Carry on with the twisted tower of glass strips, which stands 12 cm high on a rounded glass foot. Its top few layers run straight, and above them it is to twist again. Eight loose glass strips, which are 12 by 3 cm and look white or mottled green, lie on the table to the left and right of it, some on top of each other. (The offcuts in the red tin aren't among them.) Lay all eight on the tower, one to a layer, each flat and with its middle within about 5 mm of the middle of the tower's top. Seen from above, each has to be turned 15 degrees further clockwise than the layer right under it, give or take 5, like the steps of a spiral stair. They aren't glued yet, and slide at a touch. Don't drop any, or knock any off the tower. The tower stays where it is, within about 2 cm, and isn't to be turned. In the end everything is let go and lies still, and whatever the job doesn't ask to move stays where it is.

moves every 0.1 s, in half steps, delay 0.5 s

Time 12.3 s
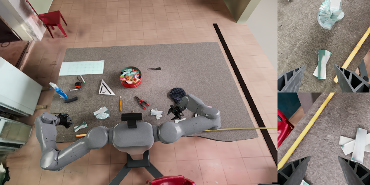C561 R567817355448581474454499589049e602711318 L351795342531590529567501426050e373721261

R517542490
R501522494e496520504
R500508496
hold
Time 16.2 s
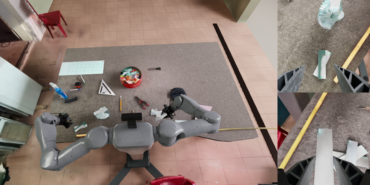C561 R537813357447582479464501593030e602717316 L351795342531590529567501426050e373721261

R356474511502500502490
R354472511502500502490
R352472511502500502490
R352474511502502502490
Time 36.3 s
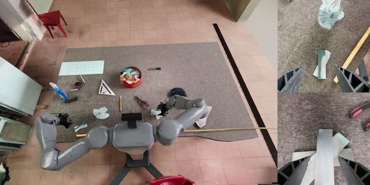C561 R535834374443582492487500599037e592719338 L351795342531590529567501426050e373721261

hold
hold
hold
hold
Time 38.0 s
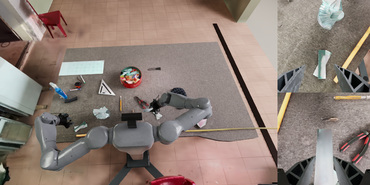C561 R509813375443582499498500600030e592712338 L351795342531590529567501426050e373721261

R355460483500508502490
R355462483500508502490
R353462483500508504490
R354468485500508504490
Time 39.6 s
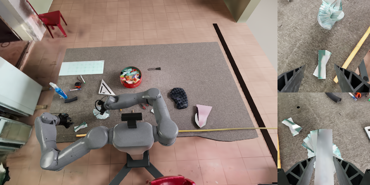C561 R404796370445582517531500595030e519728363 L351795342531590529567501426050e373721261

hold
hold
R500506500
R500512500
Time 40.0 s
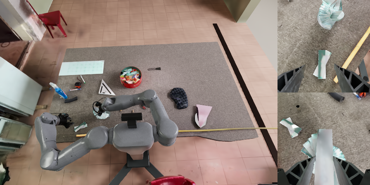C561 R402800370446582517530500595030e514729362 L351795342531590529567501426050e373721261

R502514500
R500512500
R500510500
R500506500
R500504500500502500521
R500502500500502500521
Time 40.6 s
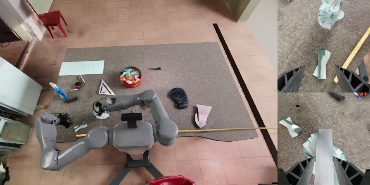C561 R402801370445582517530500595030e514730361 L351795342531590529567501426050e373721261

R500500498500500500518
hold
hold
hold
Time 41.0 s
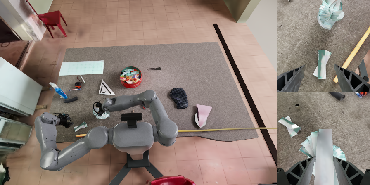C561 R402802370445582518531500595031e514730361 L351795342531590529567501426050e373721261

hold
hold
hold
hold
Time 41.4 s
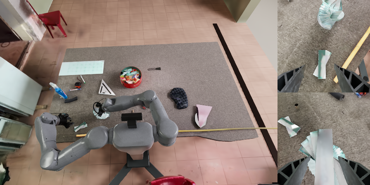C561 R402802370445582518531500595049e515730361 L351795342531590529567501426050e373721261

hold
R500484500
R502468500
R545458505
R587458509500504500500
R628478515500510500500
R646492515500512500500
R658508514498514500500
R658516514500514500500
R658526512500514498500
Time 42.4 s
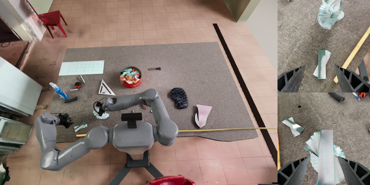C561 R410796369446582518531500595049e523728363 L351795342531590529567501426050e373721261

R658532510498514498500
R656538510498514498500
R656542510498516498500
R654544508498516498500
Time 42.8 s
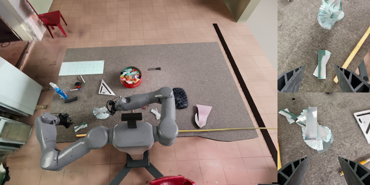C561 R438795370446581522537500593049e549726363 L351795342531590529567501426050e373721261

R656546508498516498500
R656546508498516498500
R656546508500516498500
R656546508500518498500
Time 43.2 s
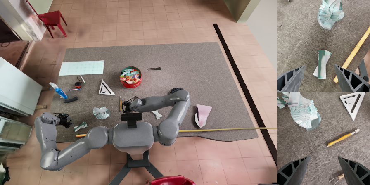C561 R467801372448581526544500590049e574724352 L351795342531590529567501426050e373721261

R658546508498518498500
R656548508498516496500
R654550508500516496500
R619558506500512498500
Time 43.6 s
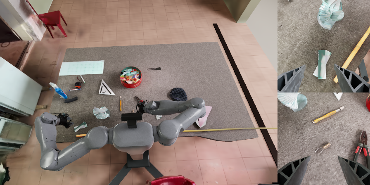C561 R495810373449581530550500586049e593720335 L351795342531590529567501426050e373721261

R591568501498508498500
R546560495
R517546494
R501524494
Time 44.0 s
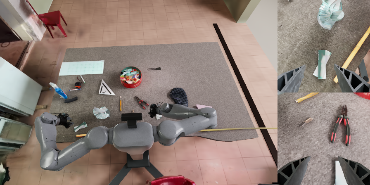C561 R523818374452581534557500582049e602717319 L351795342531590529567501426050e373721261

R502512496
R504504498
R504504498
R504504498
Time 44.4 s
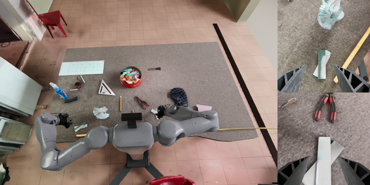C561 R534828375454581535560500580049e602717317 L351795342531590529567501426050e373721261

R504504498
hold
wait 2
R502512500
R502524500
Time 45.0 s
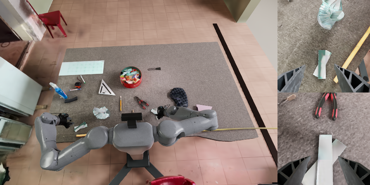C561 R534830374454582534560500580049e602718318 L351795342531590529567501426050e373721261

R500528498500502500500
R498526498
R498518496
R498510498
R498504498500500500460
R498502500500500500460
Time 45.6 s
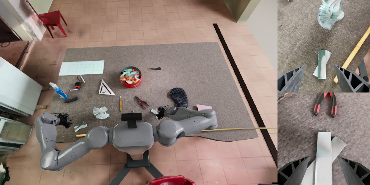C561 R535833375454582536561500579049e601719320 L351795342531590529567501426050e373721261

R498500500500498500464
R498500500500498500471
R500500500500500500471
R500500500500500500471
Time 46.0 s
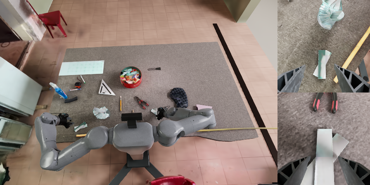C561 R534836374454582536561500579037e600721321 L351795342531590529567501426050e373721261

hold
hold
hold
hold
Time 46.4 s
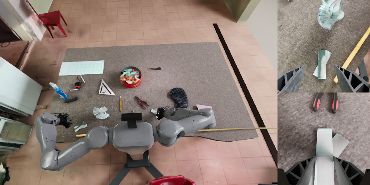C561 R534836374454582535561500579030e601720321 L351795342531590529567501426050e373721261

R500484500
R500468500
R482432504
R464404506
R420404508
R390422507502498502490
R363438500502494502490
R355446501502494504490
R353452493500492504490
